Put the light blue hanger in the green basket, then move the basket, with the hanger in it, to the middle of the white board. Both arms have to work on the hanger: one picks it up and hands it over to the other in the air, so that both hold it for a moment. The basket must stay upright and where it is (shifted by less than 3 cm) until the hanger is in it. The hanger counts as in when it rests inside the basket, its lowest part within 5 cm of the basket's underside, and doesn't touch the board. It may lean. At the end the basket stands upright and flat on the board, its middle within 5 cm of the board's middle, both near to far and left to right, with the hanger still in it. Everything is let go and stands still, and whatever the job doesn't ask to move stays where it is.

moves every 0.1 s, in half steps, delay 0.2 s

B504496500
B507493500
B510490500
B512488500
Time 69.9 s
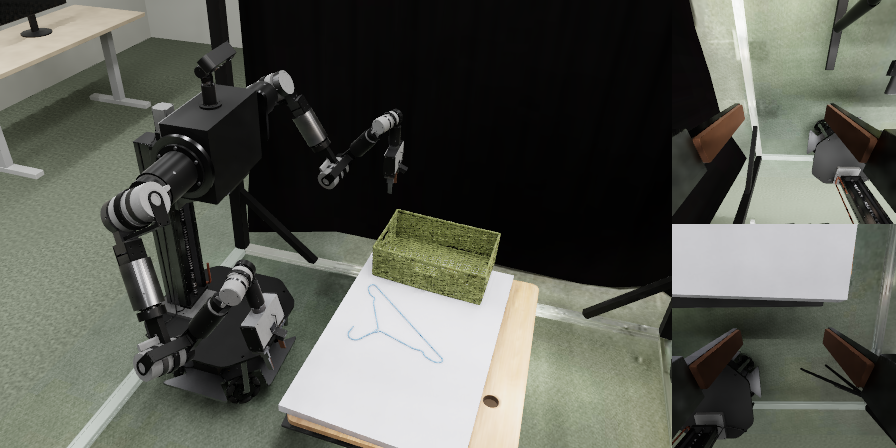C534 R459810536523597494466502406075e391803535 L556803753502600501468501405074e505790777 E500548

B513487500
B514486500
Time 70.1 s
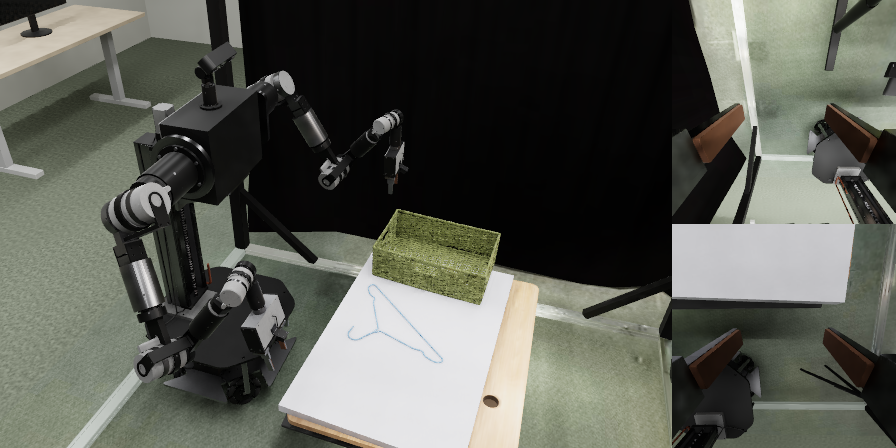C534 R460810534523597494466502406075e392803533 L556803751502600501468501405074e505790775 E500548

B514486500
B514486500
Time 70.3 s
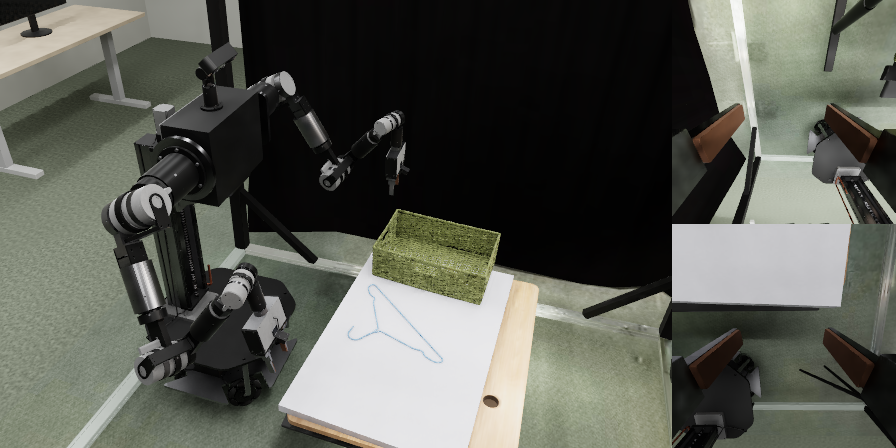C534 R461810532523597494466502406075e393803531 L557803749502600501468501405074e506790773 E500548

B514486500
B514486500
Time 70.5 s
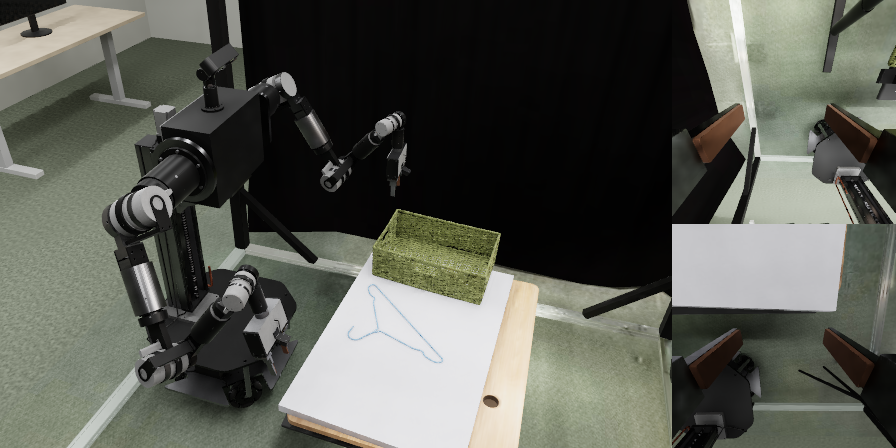C534 R462810530523597494466502406075e394803529 L558803747502600501468501405074e507790771 E500548

B514486500
B514486500
